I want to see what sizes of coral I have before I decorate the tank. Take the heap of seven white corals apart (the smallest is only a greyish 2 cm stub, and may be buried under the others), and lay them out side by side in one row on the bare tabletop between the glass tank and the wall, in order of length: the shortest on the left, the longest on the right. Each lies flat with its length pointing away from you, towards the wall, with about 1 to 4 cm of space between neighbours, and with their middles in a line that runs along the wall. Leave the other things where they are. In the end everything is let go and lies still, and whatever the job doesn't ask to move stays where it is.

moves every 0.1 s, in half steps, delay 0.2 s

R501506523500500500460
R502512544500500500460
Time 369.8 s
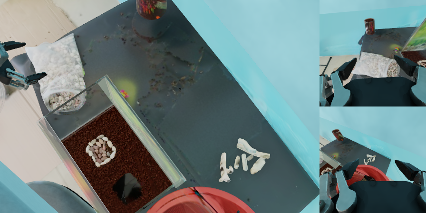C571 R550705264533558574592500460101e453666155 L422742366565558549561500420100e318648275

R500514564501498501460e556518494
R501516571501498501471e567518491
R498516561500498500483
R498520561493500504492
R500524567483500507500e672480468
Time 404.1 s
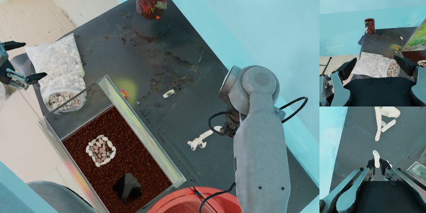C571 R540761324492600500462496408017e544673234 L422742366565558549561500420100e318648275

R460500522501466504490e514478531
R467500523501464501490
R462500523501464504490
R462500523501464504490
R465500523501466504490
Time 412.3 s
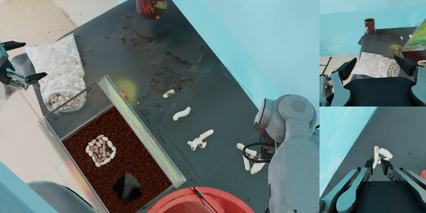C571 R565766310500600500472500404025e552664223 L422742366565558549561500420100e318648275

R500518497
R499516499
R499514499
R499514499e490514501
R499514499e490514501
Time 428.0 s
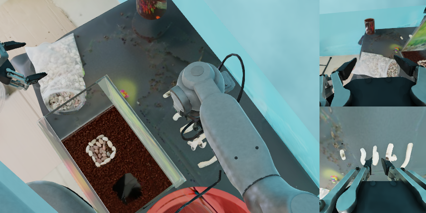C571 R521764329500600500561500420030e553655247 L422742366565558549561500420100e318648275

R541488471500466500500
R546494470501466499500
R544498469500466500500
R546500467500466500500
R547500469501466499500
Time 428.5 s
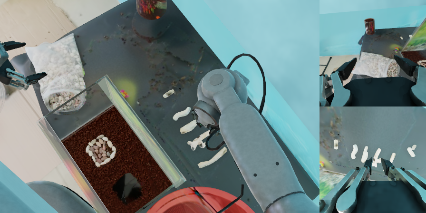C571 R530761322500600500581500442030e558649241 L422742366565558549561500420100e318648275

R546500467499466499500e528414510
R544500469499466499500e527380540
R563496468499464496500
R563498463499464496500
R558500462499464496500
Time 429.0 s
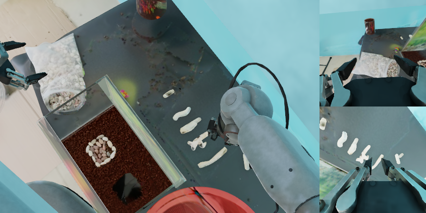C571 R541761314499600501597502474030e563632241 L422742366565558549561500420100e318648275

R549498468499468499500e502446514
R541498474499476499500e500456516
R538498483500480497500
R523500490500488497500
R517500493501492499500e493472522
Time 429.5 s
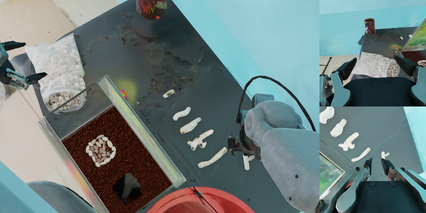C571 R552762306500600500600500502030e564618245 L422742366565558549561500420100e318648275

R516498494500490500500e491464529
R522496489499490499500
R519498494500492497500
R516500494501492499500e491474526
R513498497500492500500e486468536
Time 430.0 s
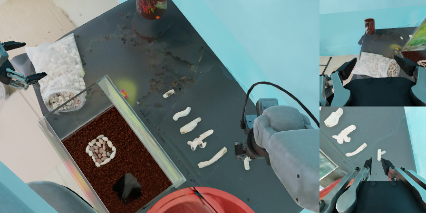C571 R555762304500600500600500510030e563613249 L422742366565558549561500420100e318648275

R520496493499492499500
R516498497501494499500
R509500498e493486517
Re492488518
R504498502
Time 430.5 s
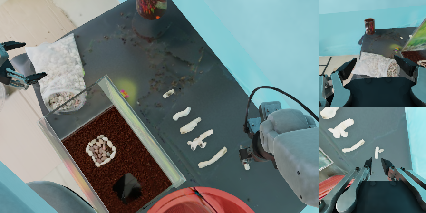C571 R557762303500600500599500515030e561609253 L422742366565558549561500420100e318648275

R501498501
hold
R501498504
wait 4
R501518501500504500493
R503534500500508500493
R502538496500508500495
R501526499e491512524
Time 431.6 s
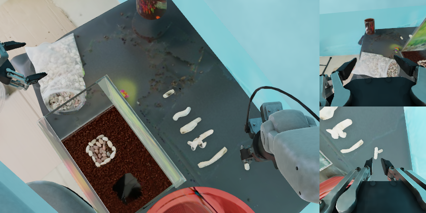C571 R558765303500600500599500513024e560609255 L422742366565558549561500420100e318648275

R500522500e488506529
R503520497
R503518495
R499516496
R499514499
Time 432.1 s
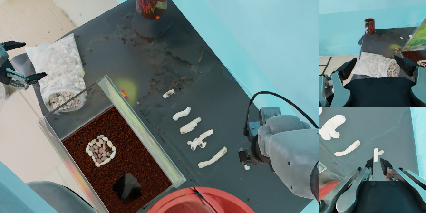C571 R558770303500600500599500511023e558613260 L422742366565558549561500420100e318648275

R499514499e489504521
R499514499e489504523
R502512496
R503506497
R499504499
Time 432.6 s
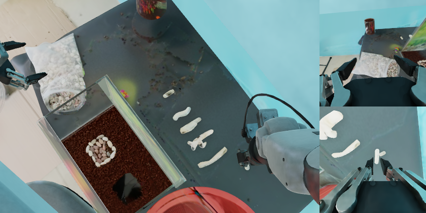C571 R558773303500600501599500511023e557615262 L422742366565558549561500420100e318648275

hold
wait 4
R500500500500500500477
R499500501500500500477
R500500500500500500487
R500500500500500500489
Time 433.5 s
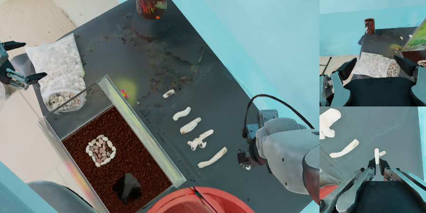C571 R558774303500600500599500511012e557615262 L422742366565558549561500420100e318648275

R501486499500500500489
R501474499500500500489e498470504
R501446499e500448497
R500428500
R500450500
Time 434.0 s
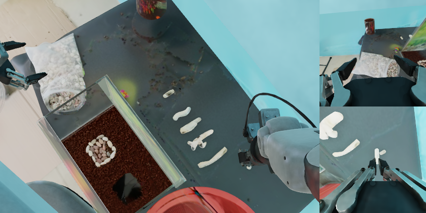C571 R558769302500600500599500511012e557611262 L422742366565558549561500420100e318648275

R499484499
R498500494
hold
hold
hold
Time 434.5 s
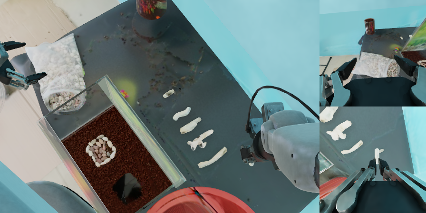C571 R558762303500600500599500511012e557605261 L422742366565558549561500420100e318648275

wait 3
R479500519500514500490
R458498537500528500490
R437498550501530501490
R436500551501530501490
R451502538501520501490
R451500538501520501490e482506532
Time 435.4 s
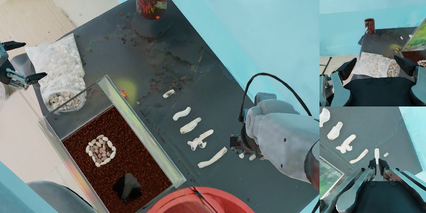C571 R549762311501600500599499488012e556607264 L422742366565558549561500420100e318648275

R448500544500528500490e479510534
R454500538500520500490
R454500541501522501490
R450500547500530500490
R453498544503522500490
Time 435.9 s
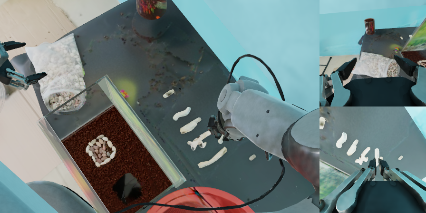C571 R538762319500600499594499466012e553611269 L422742366565558549561500420100e318648275

R456500544503522500490e509546489
R451500544500528500490e511562485
R446500542503524503490
R451498544503524503490
R450500547501530501490e493560501
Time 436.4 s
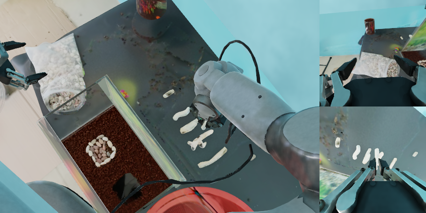C571 R526762329501600500584499446012e552620271 L422742366565558549561500420100e318648275

R456500544503522500490e499566490
R449502542503524503490
R448502546501530501490
R455500543501524501490e483560505
R466516530501520501490e483570496
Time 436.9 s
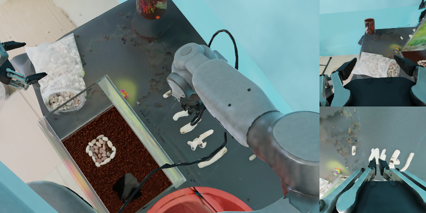C571 R515762339501600499569499427012e549631272 L422742366565558549561500420100e318648275

R476530524501520501490
R475532520501518501490
R483526517500516500490e479558494
R492524509500508500490e485560484
R490522504
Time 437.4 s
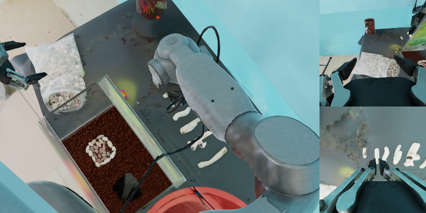C571 R509767345501600500557499418012e544643273 L422742366565558549561500420100e318648275

R499518501
R501514504e490538482
R500514503e490548477
R493516498
R497514500
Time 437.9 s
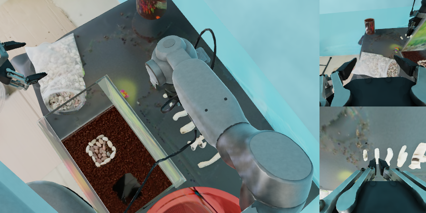C571 R508771345501600500556500417012e541653270 L422742366565558549561500420100e318648275

R501510504e490530485
R498504504e491528487
R493502501
hold
hold
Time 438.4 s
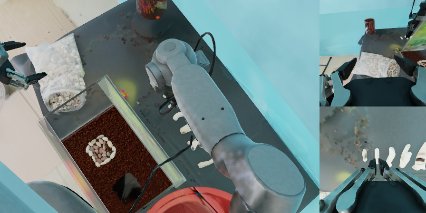C571 R508773345500600500556500417012e540659267 L422742366565558549561500420100e318648275

hold
R500500500500500500514
R503502500500500500510
R501500501500500500507
R501500501
hold
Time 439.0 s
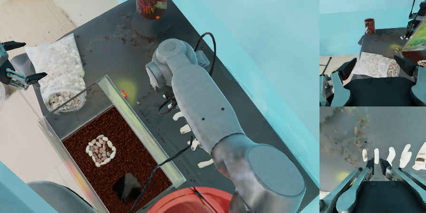C571 R508773345500600500556500417021e540658267 L422742366565558549561500420100e318648275

hold
R500480500
R500458500
R510438496
R520430490503498500500e529492464
R541454477e530502449
R543482467501496501500
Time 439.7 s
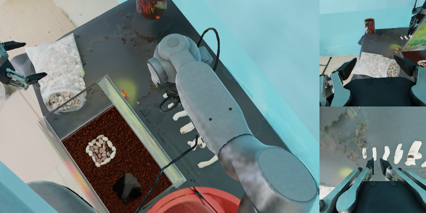C571 R511763343501600499556499417021e544656263 L422742366565558549561500420100e318648275

R546496462
R548498463
R555498462500496500500
R555500462e520500450
R552500465500496500500e517502450
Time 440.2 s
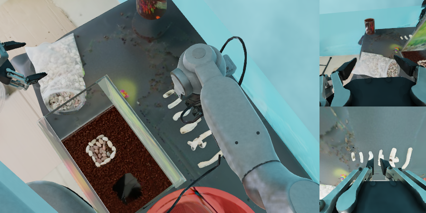C571 R524761334500600499558499419021e552654251 L422742366565558549561500420100e318648275

R551502461
R550500463
R552500465501498501500
R553500464503496500500
R555500462
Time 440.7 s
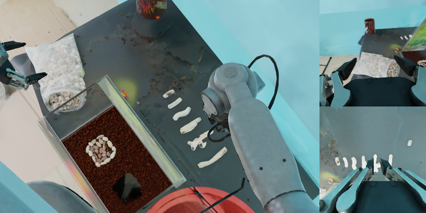C571 R537761324500600500560500420021e556652240 L422742366565558549561500420100e318648275

R550500463500496500500
R552500465
R555500465
R534500478
R525500483500498500500
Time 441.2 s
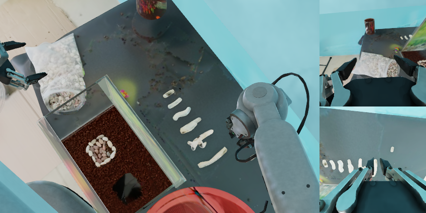C571 R550761316500600500562500421021e560649231 L422742366565558549561500420100e318648275

R524500484
R531500481
R522500486
R518500490
R513500491e508480501
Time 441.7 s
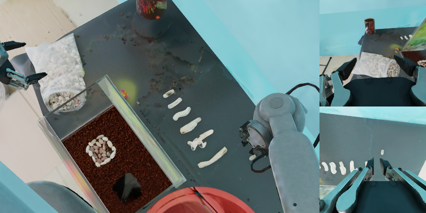C571 R557762311500600500563500422021e561647226 L422742366565558549561500420100e318648275

R513498491500498500500e508476503
R515498492
R513500494
R512500492
R510500494
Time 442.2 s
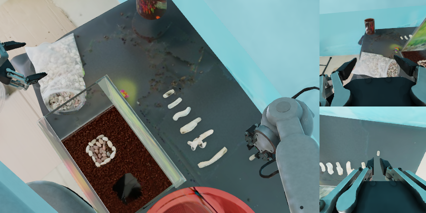C571 R560762309500600500563500423021e562643226 L422742366565558549561500420100e318648275

R506500498e505484506
Re505486509
hold
hold
hold
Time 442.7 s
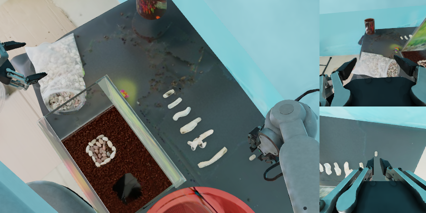C571 R562762307500600500563500423021e563642226 L422742366565558549561500420100e318648275

R503518503
R504534502500502500500
R504540496
R503528495499502499500
R503522497
R500520497e500496516
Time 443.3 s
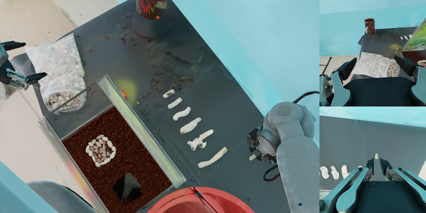C571 R562767308500600500563500422021e562644228 L422742366565558549561500420100e318648275

R499520496e500492516
R503514497
R503512500
R500512500
R500516497
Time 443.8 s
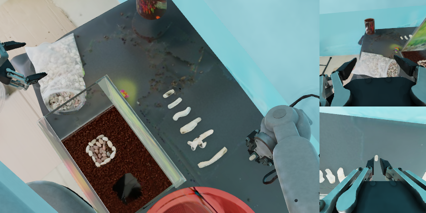C571 R562771308500600500562500422021e562644231 L422742366565558549561500420100e318648275

R500514497
R500508497e502490511
R499502499e502488509
R501498499
hold
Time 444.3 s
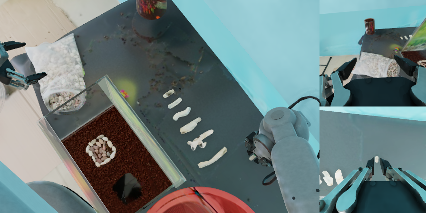C571 R562774308500600500562500422021e561644232 L422742366565558549561500420100e318648275

hold
hold
R501500499500500500480
R503500500500500500480
R503500500500500500489
R500500500500500500492
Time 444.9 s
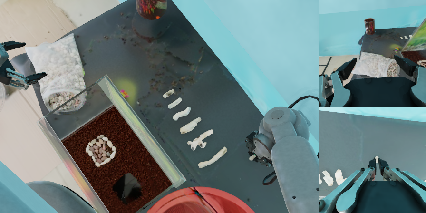C571 R562774308500600500562500422010e562643232 L422742366565558549561500420100e318648275

R499486499500500500492
R500474500500500500492e508474501
R500448503e513462491
R500428503
R498452504
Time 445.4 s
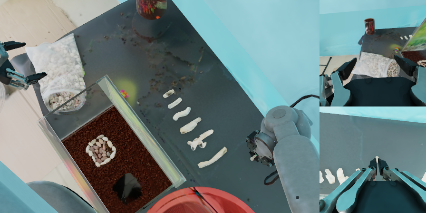C571 R562768307500600500562499422010e563641231 L422742366565558549561500420100e318648275

R495482507
R497500500
R499500499
hold
hold
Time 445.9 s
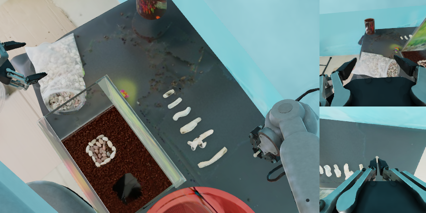C571 R562762308501600500562500422010e564637231 L422742366565558549561500420100e318648275

R476500518
R455500537500502500492
R439498551
R440500547
R443500545500502503492
R445500546e482536532
R447500549e478542530
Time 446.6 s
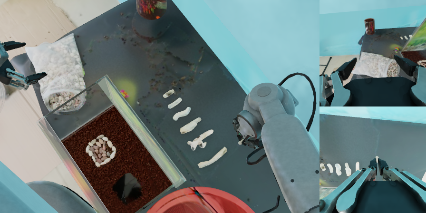C571 R550762318500600500561500421010e562640239 L422742366565558549561500420100e318648275

R440502550500504500492
R461500532
R463500530
R458502537e476536524
R439500551501502501492e468546531
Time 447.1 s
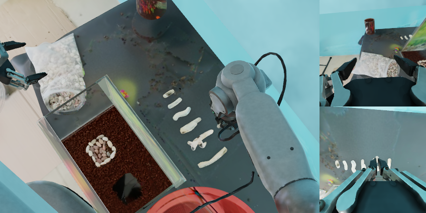C571 R539762328501600499559499419010e557647247 L422742366565558549561500420100e318648275

R460502530
R466500530
R457502538
R437500550e462532542
R464500529e473528521
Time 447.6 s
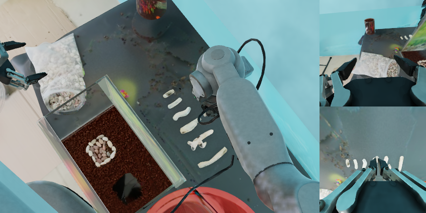C571 R527762338501600500559500419010e551653254 L422742366565558549561500420100e318648275

R464502529501504501492
R458502540
R439500549
R464500529500502500492
R467502529
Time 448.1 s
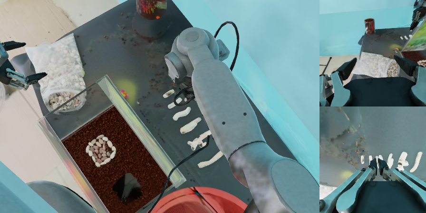C571 R515762348500600500558500419010e543657264 L422742366565558549561500420100e318648275

R458502537499504501492
R440500547e448520544
R467502529e464516526
R476520518500504500492
R481532517
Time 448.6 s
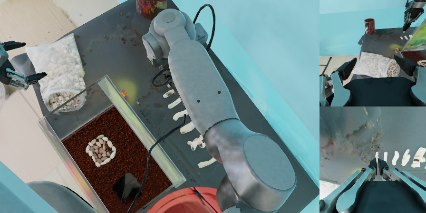C571 R504761357500600500557500418010e534660273 L422742366565558549561500420100e318648275

R475534517
R484530512
R494518505
R497518500
R500520500
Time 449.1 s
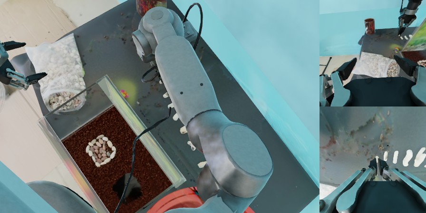C571 R500768361500600500556500417010e528662277 L422742366565558549561500420100e318648275

R497520497
R499516499
R497514500
R499516499
R499516499
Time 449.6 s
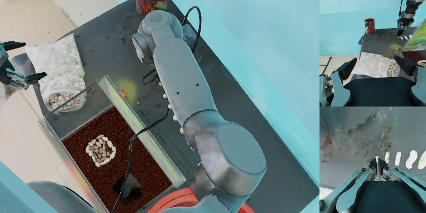C571 R500771361500600500555500417010e526664277 L422742366565558549561500420100e318648275

R499512499
R499506499
R499504499
hold
hold
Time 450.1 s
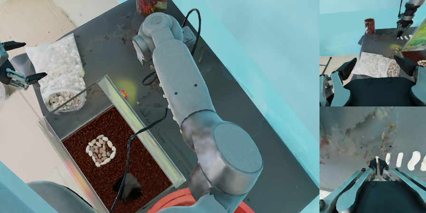C571 R500773361500600500555500417010e525664277 L422742366565558549561500420100e318648275

hold
hold
hold
R497500500500500500514
R499500501500500500512
R499500501500500500509
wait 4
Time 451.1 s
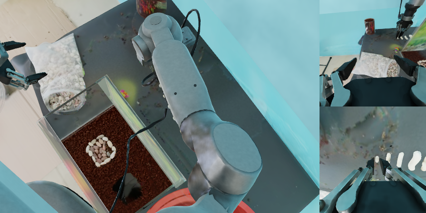C571 R500773361500600500556500417020e525664277 L422742366565558549561500420100e318648275

R500480500
R500458500
R501432499
R504418496
R510410481
R512406468
R517408456
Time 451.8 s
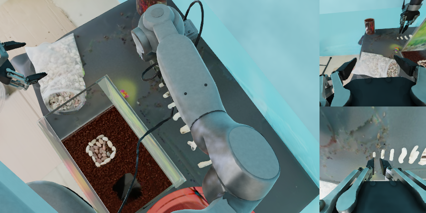C571 R502758357501600499555499417020e533660273 L422742366565558549561500420100e318648275

R516410451
R509446471
R499478496
R496496501
hold
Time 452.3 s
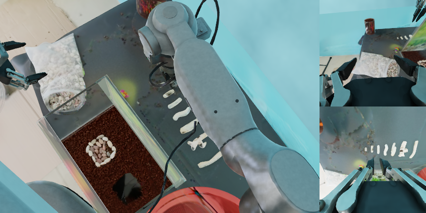C571 R505743349500600500556500417020e544655266 L422742366565558549561500420100e318648275

hold
hold
hold
hold
hold
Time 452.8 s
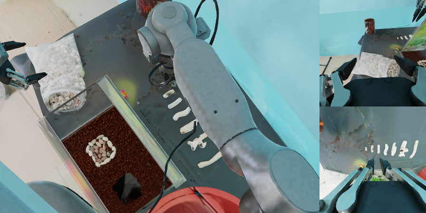C571 R505743349500600500556500417020e544655266 L422742366565558549561500420100e318648275

hold
hold
hold
hold
hold
